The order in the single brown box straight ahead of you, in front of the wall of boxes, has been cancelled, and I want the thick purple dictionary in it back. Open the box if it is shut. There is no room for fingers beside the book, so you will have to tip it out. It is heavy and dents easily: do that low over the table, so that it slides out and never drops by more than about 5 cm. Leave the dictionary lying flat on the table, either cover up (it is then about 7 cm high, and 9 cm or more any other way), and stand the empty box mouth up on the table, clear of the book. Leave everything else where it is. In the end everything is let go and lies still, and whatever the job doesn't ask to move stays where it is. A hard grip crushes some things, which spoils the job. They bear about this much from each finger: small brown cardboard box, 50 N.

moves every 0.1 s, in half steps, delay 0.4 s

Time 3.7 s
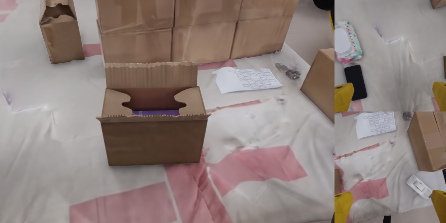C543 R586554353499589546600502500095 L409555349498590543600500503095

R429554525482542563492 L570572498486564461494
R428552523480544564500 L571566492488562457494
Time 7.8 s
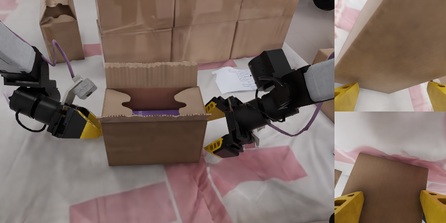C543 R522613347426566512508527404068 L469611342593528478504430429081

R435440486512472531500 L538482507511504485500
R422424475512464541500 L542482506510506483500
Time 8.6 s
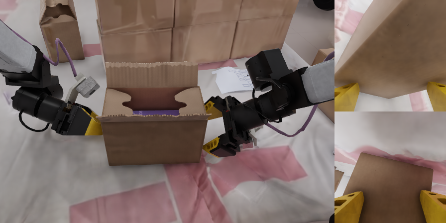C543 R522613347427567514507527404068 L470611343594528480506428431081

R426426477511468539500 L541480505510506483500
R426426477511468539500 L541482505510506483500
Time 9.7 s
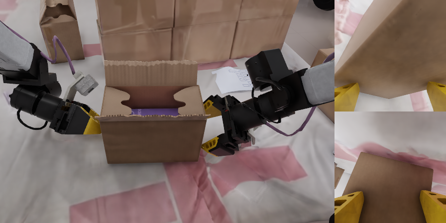C543 R520612349424563516507533406068 L469609344594530482507432427081

R391386486599426564500 L502434543593506481500
R388392483605424562500 L502434543596508482500
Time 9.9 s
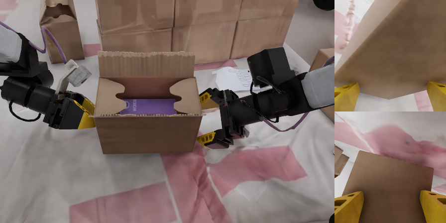C543 R517608352417552521507547412068 L465605347594533488509446417081

R390396482609424557500 L502432543599510482500
R388402483613424553500 L504432542600510481500
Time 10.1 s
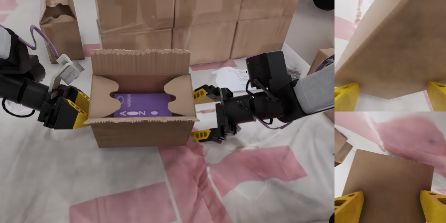C543 R514608355414546522508555417068 L463605349593536493511455411081

R391412480614428548500 L505430544604512483500
R392422478615432545500 L507432544604514483500
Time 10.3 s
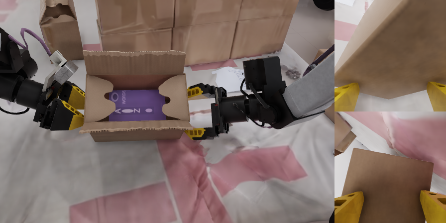C543 R511608358409536522508565425068 L459605351592539500512470406081

R394430474614434541500 L511432542605518485500
R393434469612436537500 L513430538605520485500
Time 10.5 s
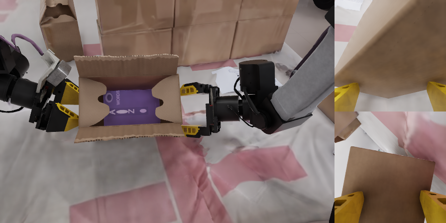C543 R507608362406527520508576436068 L456606354591541507514485402081

R392436465612440534500 L516426535605522485500
R390440464610444531500 L518430531604522483500
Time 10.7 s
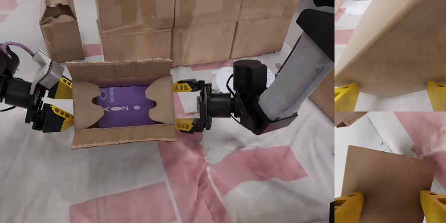C543 R503608366403518516508587451068 L452607357590541515515503401081

R390444464610446531500 L520432527604526483500
R387444464606448529500 L525428524601528483500
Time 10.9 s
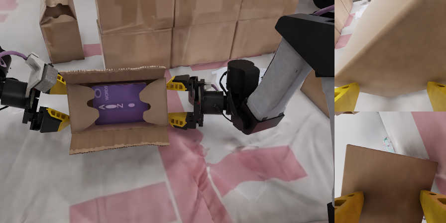C543 R499609370401511512506594467068 L448608360588541523516520403081

R386442462604450528500 L527424520601532483500
R391444456592456524500 L535424514590534484500
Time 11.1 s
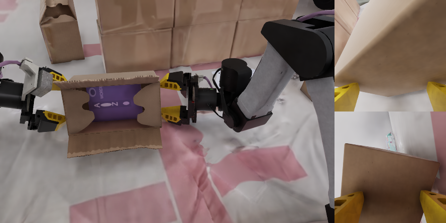C543 R495610374400505505504599489068 L444609364586540533515541410081

R394448446577460520500 L539426506578536485500
R406452435557464517500 L551428495560536483500
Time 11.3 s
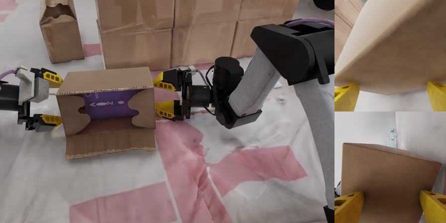C543 R492610376400502500502600502068 L441610366584538538515552416081

R412454428546466516500 L558428487546538481500
R419456423535468514500 L563430481537540480500
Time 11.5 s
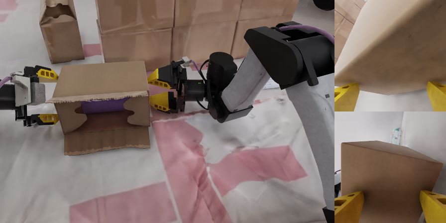C543 R488609381400500494498597524067 L437609370583532547513570430081

R420458422531468512500 L565432480532540479500
R421458419529468513500 L565432477530540480500
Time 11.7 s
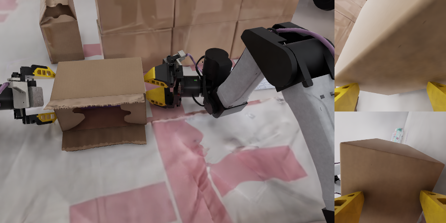C543 R487608382400499492497595532067 L436609371582529549512575435081

R420458422529470513500 L565432477529540479500
R420456422528470512500 L565430477529540479500
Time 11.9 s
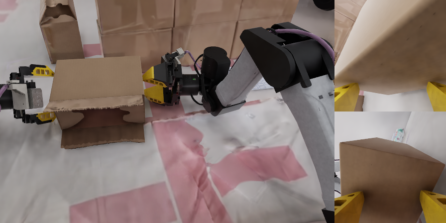C543 R486608383400499491496593536067 L435609372581528551511578439081

R420456422529470513500 L565430477529538479500
R420456422528470512500 L565430477529540479500
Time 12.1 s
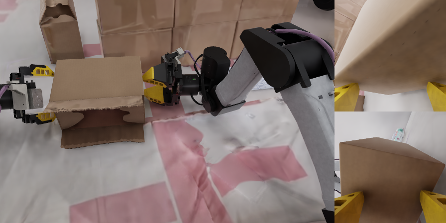C543 R486608383400499491496593536067 L435609372581528551511579439081

R430448418536470516500 L560424471535538480500
R435440411546468519500 L557420466541538482500
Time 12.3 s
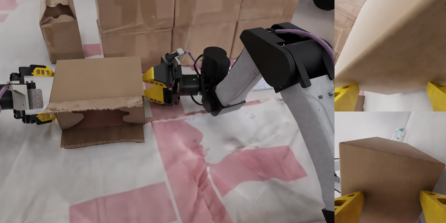C543 R486608382400499491496593537067 L435609372582528551511579439081

R437426407554468520500 L558416460547538483500
R439412406561470522500 L555410460551536485500
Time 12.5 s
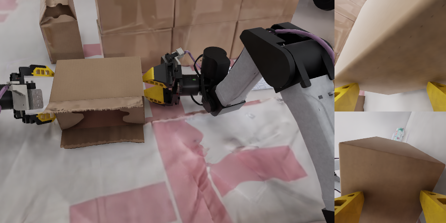C543 R486608382400499491496593537067 L435609372581528551511579440081

R441404407565470524500 L554408458555536487500
R436404413559472523500 L555408467549536486500
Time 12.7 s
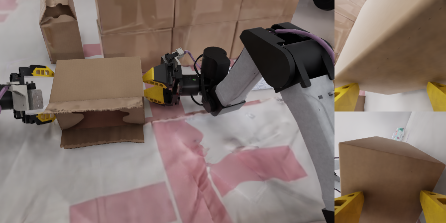C543 R486608382401499490495592538067 L435609372582527551511580441081

R437398414562472524500 L554406468552536489500
R433402418557472523500 L557410473545536490500
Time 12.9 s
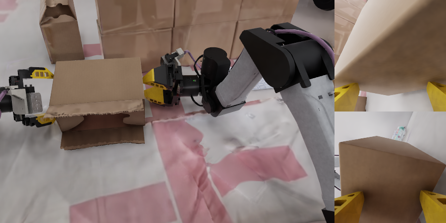C543 R486608381401499488494590543067 L436609370582525552510582444081

R436402413559472523500 L554410465548536492500
R439402410562472524500 L552410459552536494500
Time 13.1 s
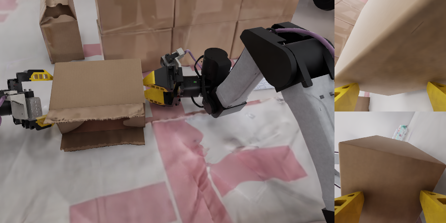C543 R487608379401499488493588546067 L436609369582523553510585448081

R437406410558472522500 L556414461547536493500
R438406409561472522500 L555414460549536496500
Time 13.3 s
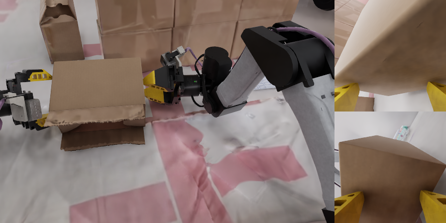C543 R487606379401499487492585552067 L436607368581521554509588453081

R441404409564474523500 L551412458552536497500
R437410410558472522500 L555418460546536496500
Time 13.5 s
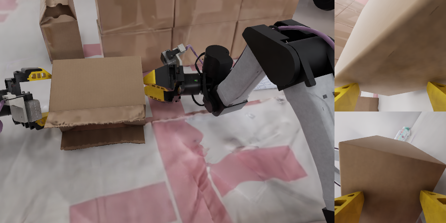C543 R487605378401498487491583556067 L436606367581519556508590457081

R437412410558472522500 L552424459545536497500
R438418412555472521500 L552428459543536498500
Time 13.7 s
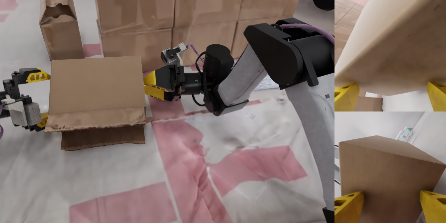C543 R487604378401498487491580559067 L436605367581517556508592461081

R438422409554472520500 L553436457542536499500
R435430404551474519500 L557444456538536502500
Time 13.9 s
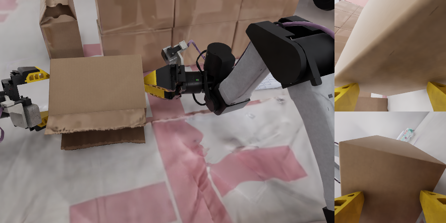C543 R487602376401498486490575565067 L437603365581514558507594468081

R433436405549474519500 L559450455536536501500
R430440405546474519500 L560456453533536501500
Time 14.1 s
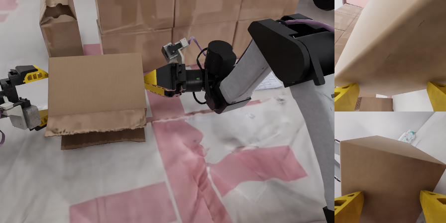C543 R487600376401497486488571570067 L437602365580511558506596473081

R428440409543476518500 L560458456533536501500
R428442412539476516500 L559460459527536500500
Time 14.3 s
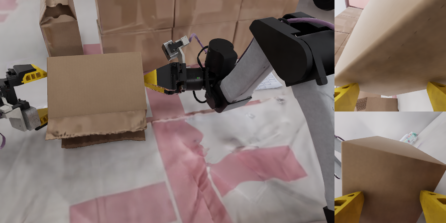C543 R487599375401497486488567573067 L437601364580509559506597477081

R425444414535476514500 L559462462523536501500
R421446416532476514500 L561464465520536500500
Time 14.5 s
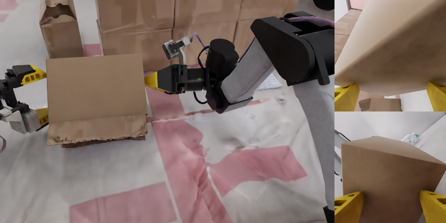C543 R488599374401497485486563577067 L437600363580508559505598480081

R421448416529476513500 L561466465517536500500
R421450416527476513500 L561466465514536499500
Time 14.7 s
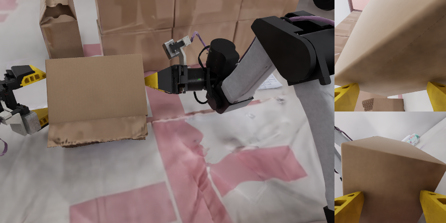C543 R488598373401497485486560579067 L437600363580505559505599485081

R421450416527476513500 L561466465514536499500
R421450416524476512500 L563468464514536499500
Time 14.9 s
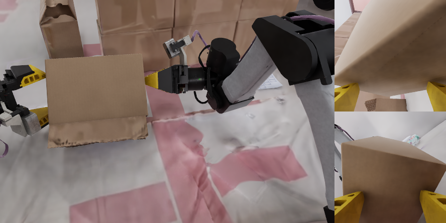C543 R488598373401497485486558580067 L437599363580505559504599486081

R421450416524476512500 L561468465514536499500
R421450416525476514500 L561468465514536499500
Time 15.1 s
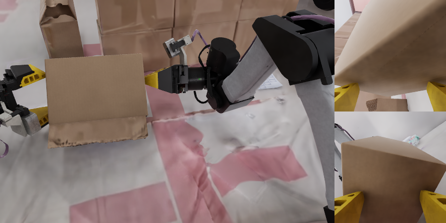C543 R488597373401497485486557581067 L437599363580505559504599487081

R421450416525476514500 L563468464514536499500
R421450416524476512500 L563468464514536499500
R421452416524476512500 L561468465513536498500
R421452416524474512500 L563468464513536498500
R421452416524474512500 L563468464512536499500
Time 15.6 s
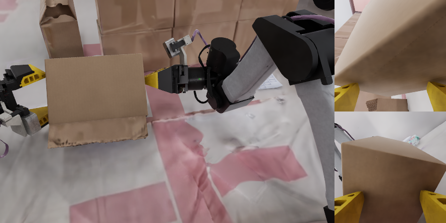C543 R488597373401497485486557581067 L437599363580504559504599487081

R421452416524474512500 L563468464512536499500
R421452416523474511500 L563468464512536499500
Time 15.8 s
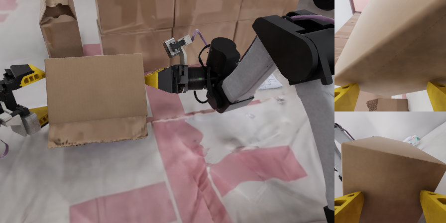C543 R488597373401497485486557581067 L437599363580504559504599488081

R421448419523474511500 L562458467512536499500
R422442421520474510500 L559450469513536501500
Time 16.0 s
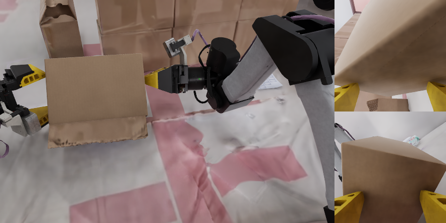C543 R488597374401497485486556581067 L437599363580504560504599488081

R421434426519474509500 L558446470508536497500
R422426431516474508500 L555442474505538496500
R423426435509476506500 L554434475505538496500
R425428438502476503500 L552428477504538495500
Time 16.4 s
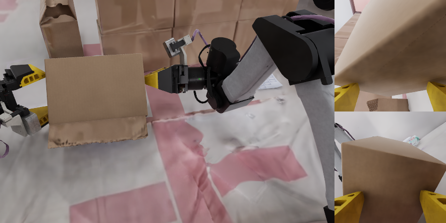C543 R488597373401497485486556581067 L437599363580505560504599487081

R430424438502476503500 L553424474506540495500
R431424439502476503500 L553424474509540496500
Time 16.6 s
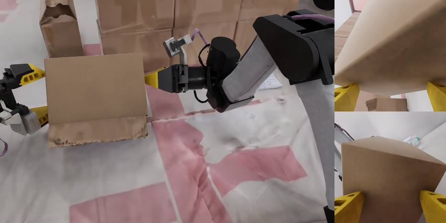C543 R488596374401497485486557581067 L437598363580505560505599485081

R433418445504478502500 L554416475514540499500
R435416448505480504500 L554410475517538500500
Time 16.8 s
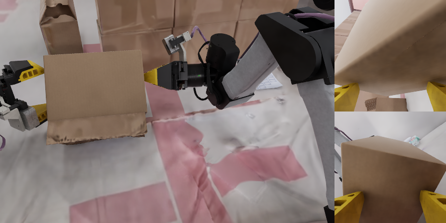C543 R487594374401497485486558580067 L437596364580507560505598482081

R435430446505478504500 L558426470517538500500
R437450442504478502500 L557446466517538500500
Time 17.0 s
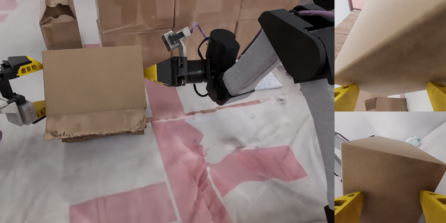C543 R487593375401498485486559579067 L436595364580507559506598480081

R440464438502478503500 L557462463514538499500
R440466438505478504500 L557460463517538500500
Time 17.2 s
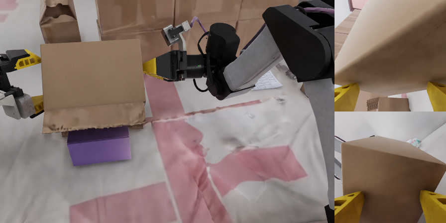C543 R487589376401497485487560579067 L436591365580507559506598480081

R440462438508480504500 L557456466520538500500
R440462438509480506500 L557456466521538502500
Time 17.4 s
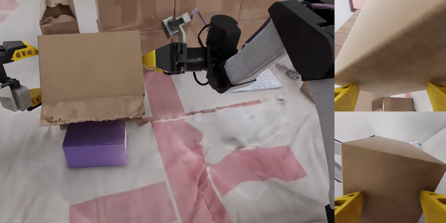C543 R486586377401498485486560579067 L436588366580507559506598480081

R440462438509480506500 L557456466523538501500
R440460438510480507500 L557454466523538501500
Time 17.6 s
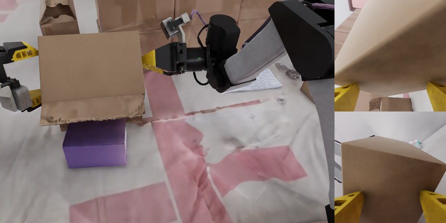C543 R486586377401498485487561578067 L436588366580508559506597478081

R440460438512480506500 L558454465523538501500
R440460438512480506500 L556454464523538501500
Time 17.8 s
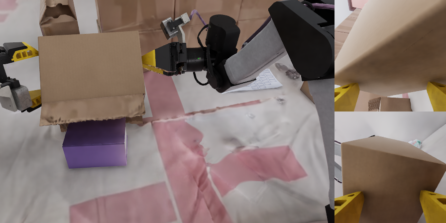C543 R486586377401498485487562577067 L436588366580508559506597478081

R440460438510480507500 L556454464523538501500
R440460438510480507500 L557454466524538499500
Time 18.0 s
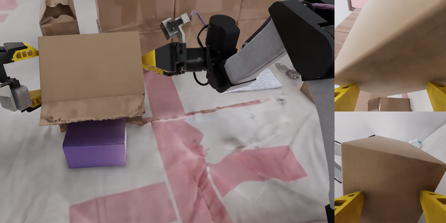C543 R486586377401498485487562577067 L436588366581509559506597477081

R440460438512480506500 L557454466524538499500
R441460439512480506500 L557454466526538501500
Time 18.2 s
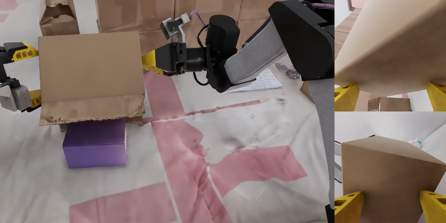C543 R486587376401498485487562577067 L436589366581509559506597477081

R440462438509480506500 L556456464523536501500
R440462438509480506500 L556456464523536501500
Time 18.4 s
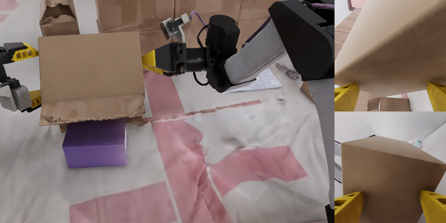C543 R486587376401498485487562577067 L436589366581509558506597477081

R441462454502480503500 L559446476520536500500
R442462471493482500500 L562436490516536501500
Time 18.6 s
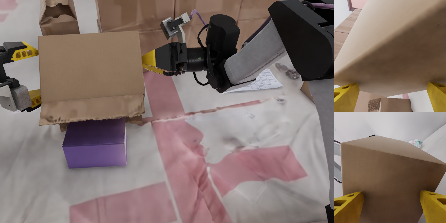C543 R486586376401498485487562578067 L436588366581508558506597478081

R442466488471480494500 L563424508498534497500
R446478500452480488500 L567418520481530494500
R449488498437480484500 L571434522461526491500
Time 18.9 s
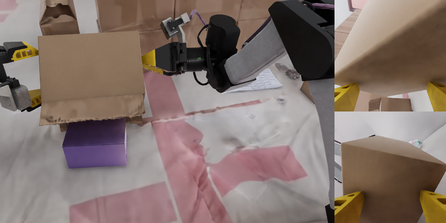C543 R486586377401498485487562577067 L436588366581508558506597478081

R451500491425480483500 L573454521447520489500
R453512483419482480500 L577470510438518486500
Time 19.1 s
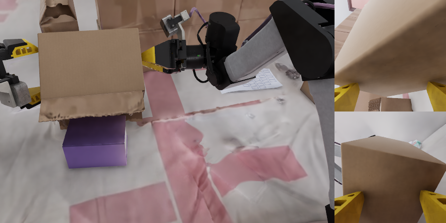C543 R486583379401498485487564576067 L435585369581509557506597475081

R455518479419482480500 L579480507433516482500
R459526471415484478500 L582490500430516479500
